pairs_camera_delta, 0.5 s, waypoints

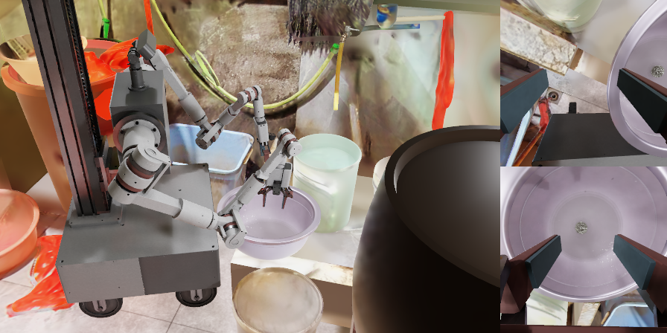R 86 141 1802, -8 76 64, -99 -11 1, 62. L 66 -28 2089, 13 85 52, 18 49 -85, 77. Camera 1618, 0 -83 -56

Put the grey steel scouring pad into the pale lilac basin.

done
